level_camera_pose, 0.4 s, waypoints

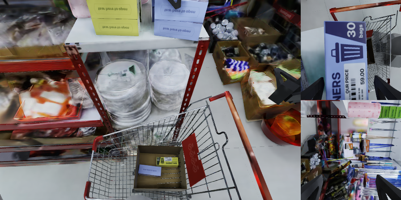R 332 227 292, -19 1 98, 0 -100 1, 74. L 73 158 459, 40 89 -21, -22 -13 -97, 68. Base. Head 21 53. Camera 254, 0 80 60, 100 1 0
R583557323481501598500400501074 L518540365540589479478487403068 B500500500 E500500

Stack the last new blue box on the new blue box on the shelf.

R583557323481501598500400501076 L518538364539589476478484404069
